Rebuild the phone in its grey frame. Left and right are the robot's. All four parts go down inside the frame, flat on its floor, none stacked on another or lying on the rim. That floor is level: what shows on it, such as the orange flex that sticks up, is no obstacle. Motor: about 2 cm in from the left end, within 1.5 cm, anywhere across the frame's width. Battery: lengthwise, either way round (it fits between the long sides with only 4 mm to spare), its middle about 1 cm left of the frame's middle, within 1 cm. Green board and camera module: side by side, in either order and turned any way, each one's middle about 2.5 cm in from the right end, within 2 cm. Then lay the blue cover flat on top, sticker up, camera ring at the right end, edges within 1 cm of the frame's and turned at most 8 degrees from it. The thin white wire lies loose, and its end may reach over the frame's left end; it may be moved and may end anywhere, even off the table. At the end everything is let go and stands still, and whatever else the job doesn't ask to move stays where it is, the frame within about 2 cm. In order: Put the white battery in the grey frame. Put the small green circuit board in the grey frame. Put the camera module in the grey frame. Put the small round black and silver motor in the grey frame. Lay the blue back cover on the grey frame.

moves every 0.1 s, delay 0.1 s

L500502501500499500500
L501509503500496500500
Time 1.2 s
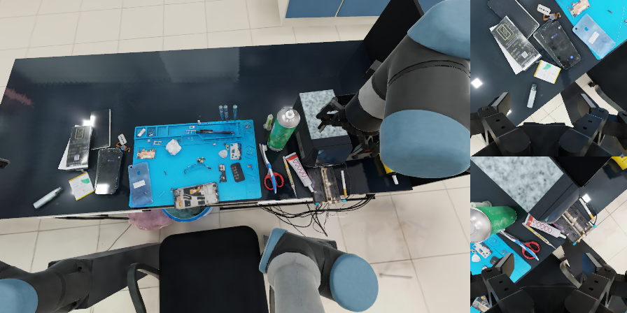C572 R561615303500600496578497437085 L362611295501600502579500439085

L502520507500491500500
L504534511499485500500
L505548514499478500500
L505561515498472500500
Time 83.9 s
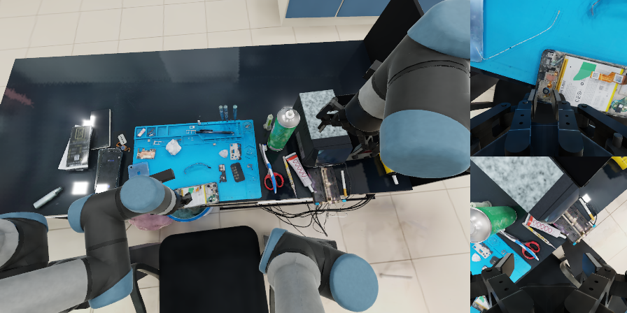C572 R561615303500600496578497437085 L450680271499600500594501534021

L501484500500500499540
L502486500500500499540
L502489500500500499539
L503492500500500499525
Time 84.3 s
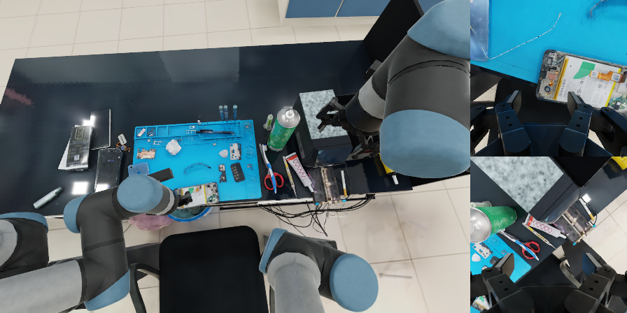C572 R561615303500600496578497437085 L450678271499600500594501534061

L503494500500500499524
L503495500500500499516
L503496500
L503497500
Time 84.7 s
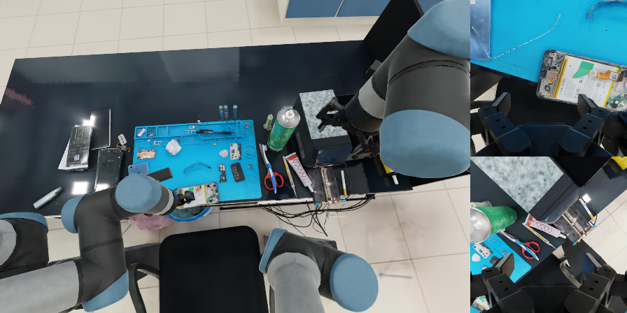C572 R561615303500600496578497437085 L450677271500600500594500534085

L503498500
L502499500
hold
hold
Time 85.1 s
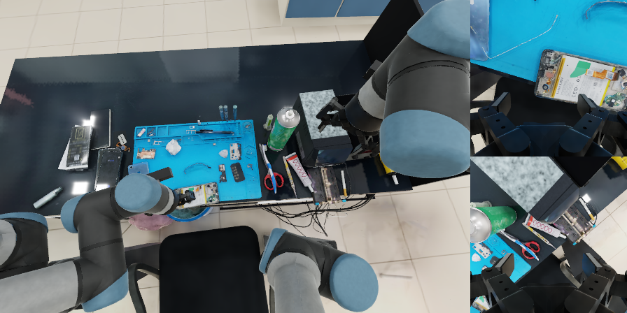C572 R561615303500600496578497437085 L450676271500600500594500534085

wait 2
L495501503
L482503514500502501500
L463505527500504501500
L442507540500506501500
L423509548500508500500
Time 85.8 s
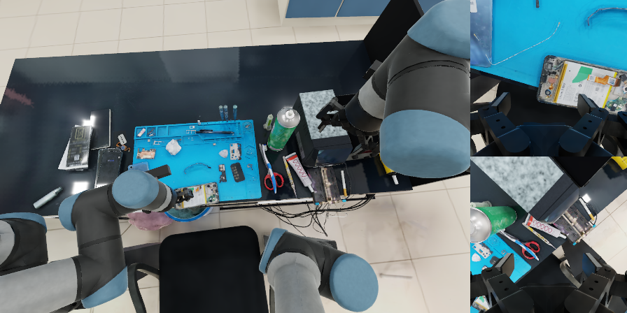C572 R561615303500600496578497437085 L446677275500600500595500533085

L410510550500509500500
L406510546500509500500
L412509537500508500500
L430507526500506500500
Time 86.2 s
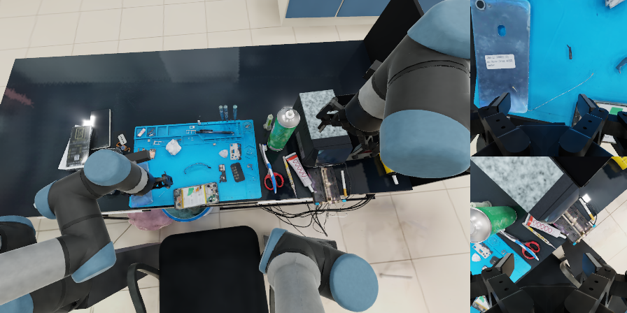C572 R561615303500600496578497437085 L425679287500600500597500526085

L452505515500504500500
L471503508
L484502503
L491502501
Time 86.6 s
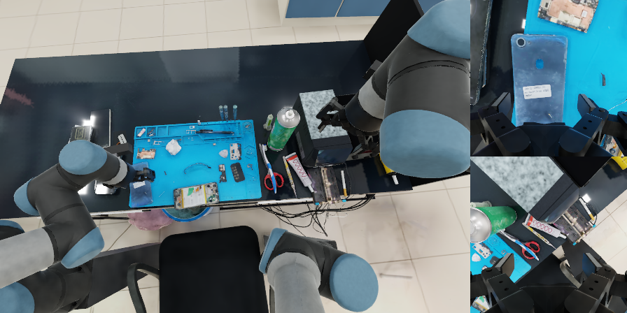C572 R561615303500600496578497437085 L415680291500600500597500523085

L495501500
L497501499
L498501499
hold
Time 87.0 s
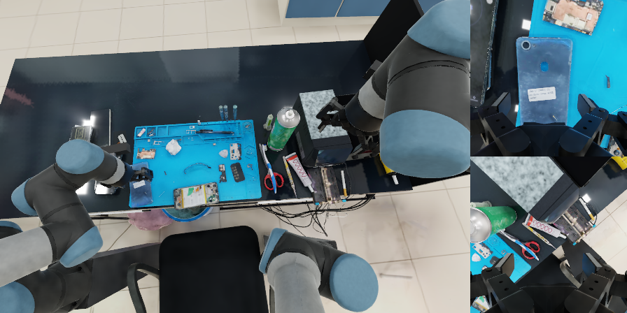C572 R561615303500600496578497437085 L413680291500600500597500522085

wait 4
L501502500
L501503500
L501505500
L501506499
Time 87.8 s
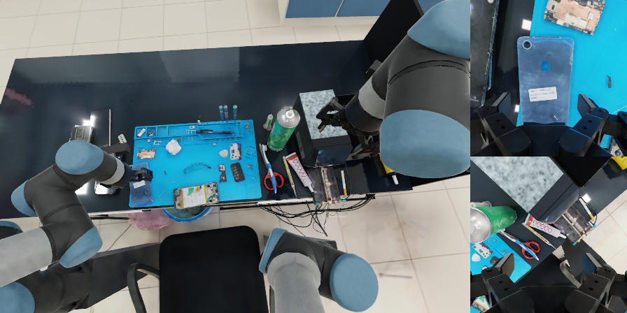C572 R561615303500600496578497437085 L413680291500600500597500522085

L501507499
L501507499
L500506499
L500506499
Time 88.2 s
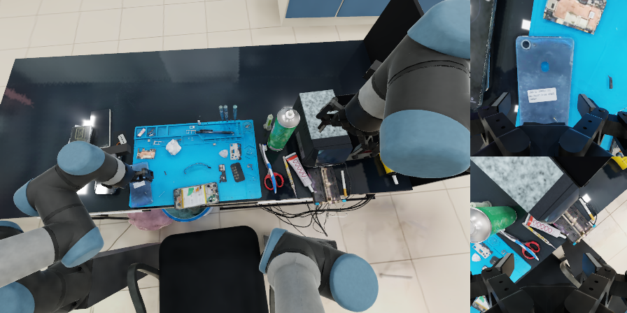C572 R561615303500600496578497437085 L414681291500600500597500522085

L500506499
L500506499
L500506499
L500506499
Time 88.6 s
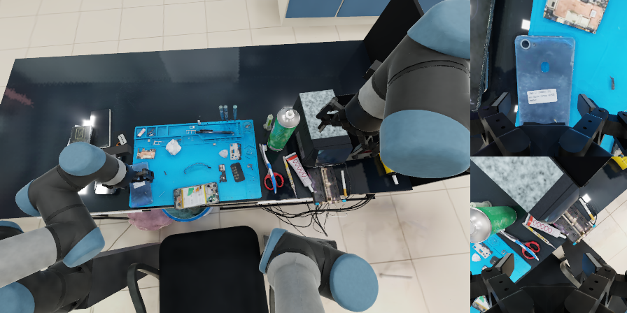C572 R561615303500600496578497437085 L414683291500600500597500522085

L500505500
L500505500
L500505500
L500506499
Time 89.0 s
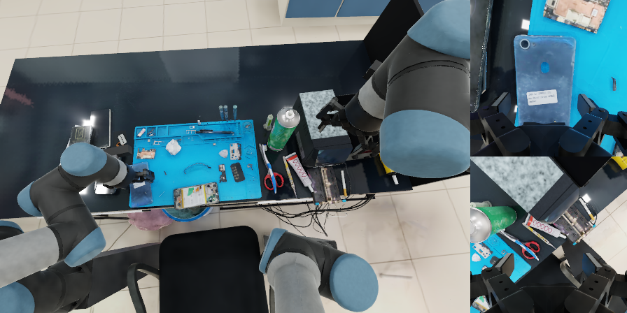C572 R561615303500600496578497437085 L414683291500600500597500522085

L500505499
L500504499
L500503499
L500503500
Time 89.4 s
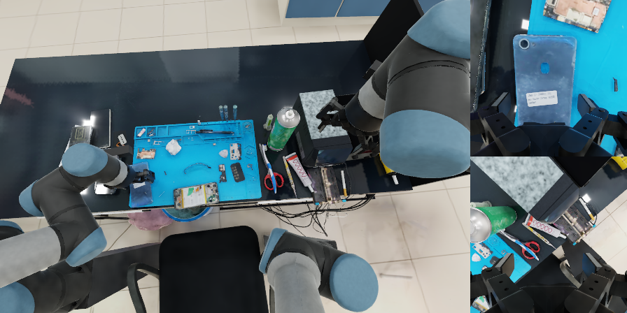C572 R561615303500600496578497437085 L414684291500600500597500522085

L500502500
hold
hold
hold
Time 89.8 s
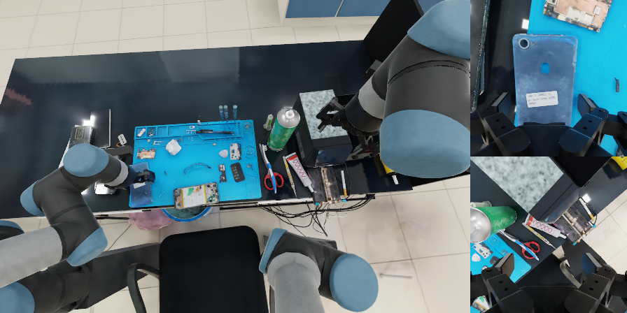C572 R561615303500600496578497437085 L413685291500600500597500522085

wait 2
L500499500500500500495
L500500500500500500495
L500499500500500500490
L501499500500500500490
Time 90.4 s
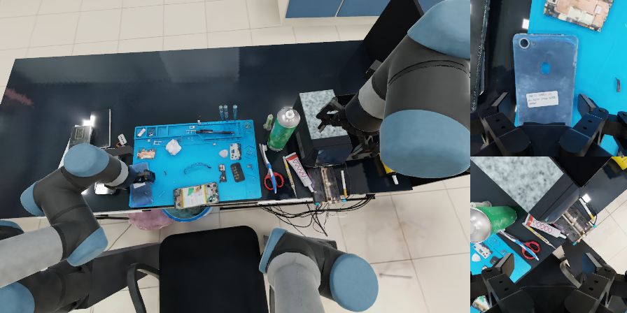C572 R561615303500600496578497437085 L413685291500600500597500522083

L501498500500500500489
L501498501500500500491
L501497501500500500491
L501497501500499500493
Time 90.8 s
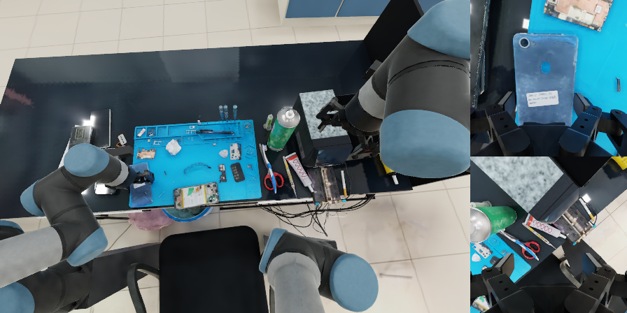C572 R561615303500600496578497437085 L413685291500600499597500522071

L500496501500499500492
L500495500500500500493
L500483501501500500460
L500472501501500500460
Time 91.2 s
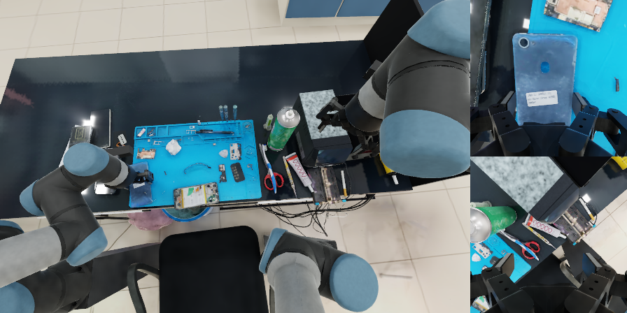C572 R561615303500600496578497437085 L413684291499600499597501523070

L501474501501500500460
L501479501
L500487501
L500493501
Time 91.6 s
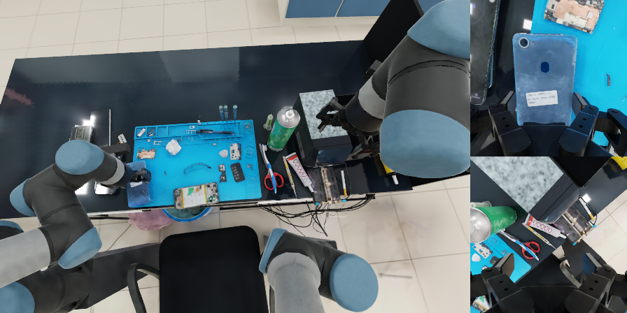C572 R561615303500600496578497437085 L414678291499600500597501522070

L500496501
L500498501
hold
hold
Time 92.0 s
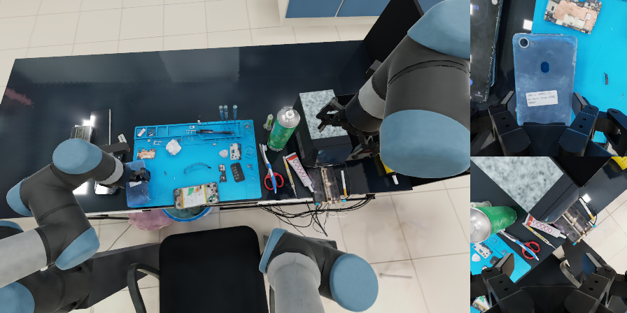C572 R561615303500600496578497437085 L413677291499600500597501522070

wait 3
L502500500500501499490
L507500500500506499490
L514500500499512500490
L522500500499521500490
L532501499499529500490
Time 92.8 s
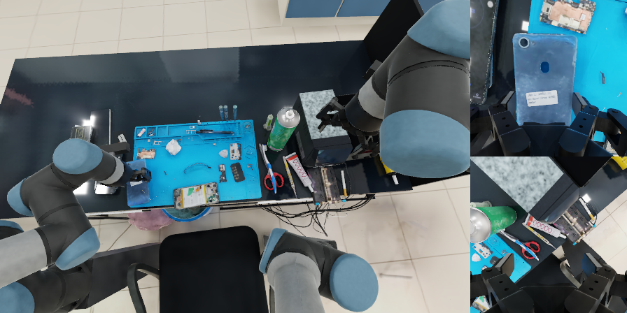C572 R561615303500600496578497437085 L415677291500600501599500517070

L540501498499537500490
L548502496499544500490
L555502494499550500490
L560503491499555500490
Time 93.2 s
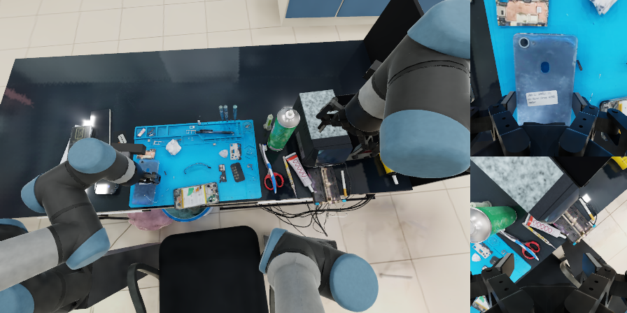C572 R561615303500600496578497437085 L425677291500600501599500485070

L564503489499558500490
L566504486499560500490
L566505483499560500490
L565506481499559500490
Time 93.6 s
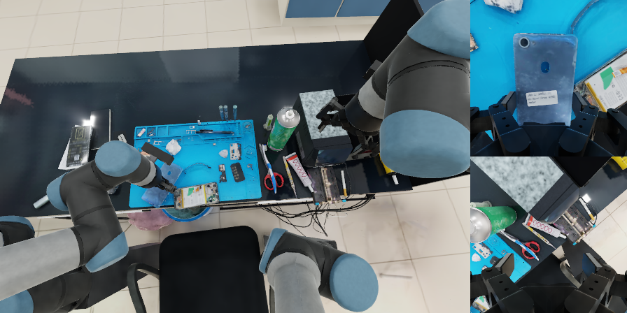C572 R561615303500600496578497437085 L440677289500600501581500441070

L562506479499557501490
L558506478499553501490
L552506479499548501490
L545506480499542500490
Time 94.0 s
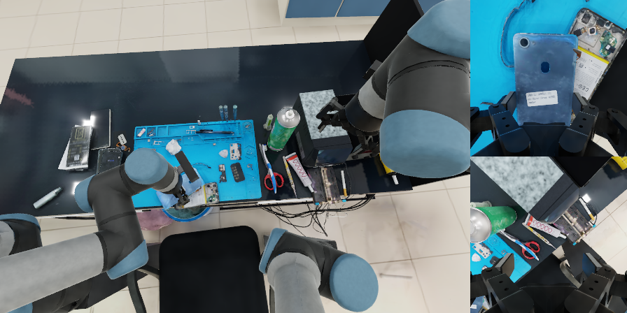C572 R561615303500600496578497437085 L455678285500600500546500411070

L536506483499534500490
L526505487499525500490
L517504490500516500490
L509503494500509500490
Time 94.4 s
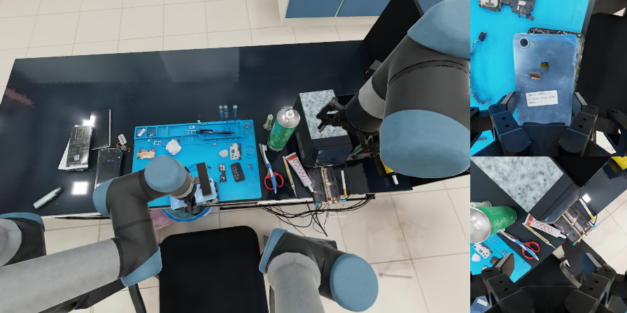C572 R561615303500600496578497437085 L463679281500600500521500402070

L505503496500505500490
L502502498
L501502499
L500502499
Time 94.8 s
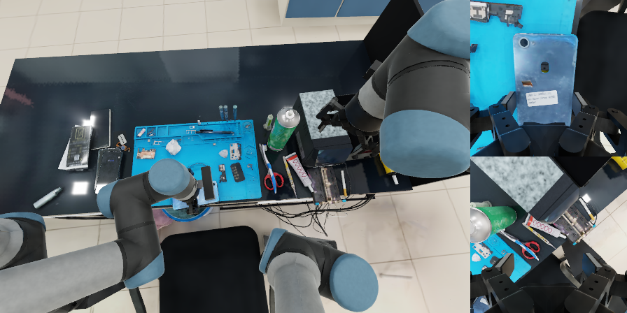C572 R561615303500600496578497437085 L465679280500600501517500401070

hold
hold
hold
hold
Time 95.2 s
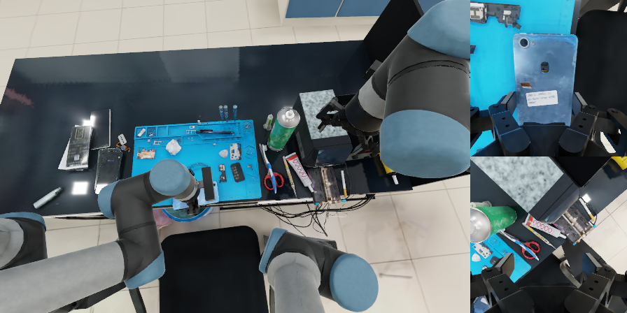C572 R561615303500600496578497437085 L465680280500600500516500401070

hold
hold
hold
hold
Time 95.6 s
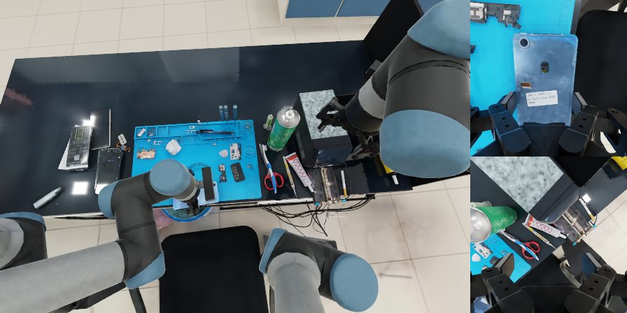C572 R561615303500600496578497437085 L465680280500600500516500401070

hold
hold
hold
hold
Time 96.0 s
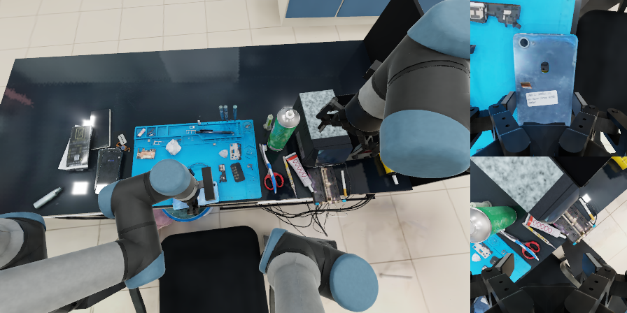C572 R561615303500600496578497437085 L465680280500600500516500401070

hold
hold
hold
hold
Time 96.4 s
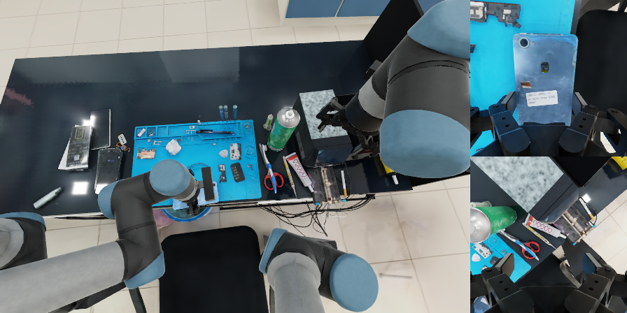C572 R561615303500600496578497437085 L465680280500600500516500401070

hold
hold
hold
hold
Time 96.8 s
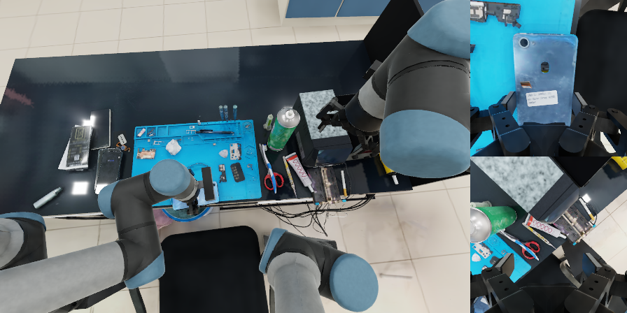C572 R561615303500600496578497437085 L465680280500600500516500401070

hold
hold
hold
hold
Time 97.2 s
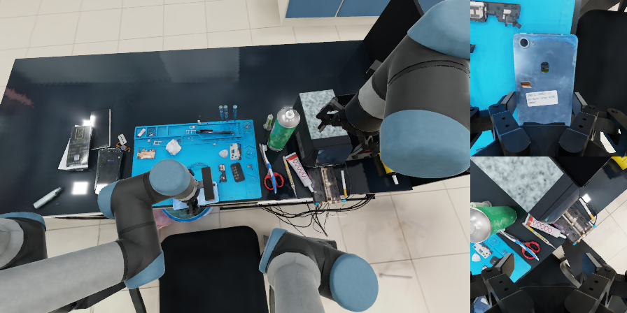C572 R561615303500600496578497437085 L465680280500600500516500401070

hold
hold
hold
hold
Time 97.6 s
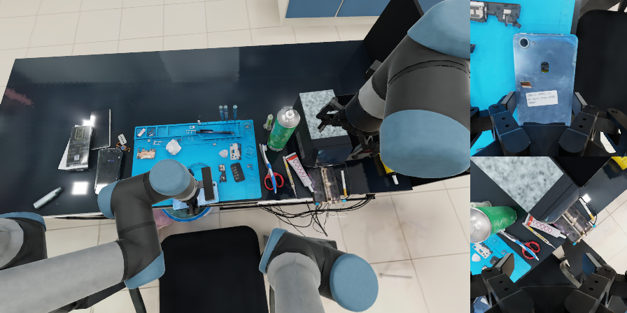C572 R561615303500600496578497437085 L465680280500600500516500401070

hold
hold
hold
hold
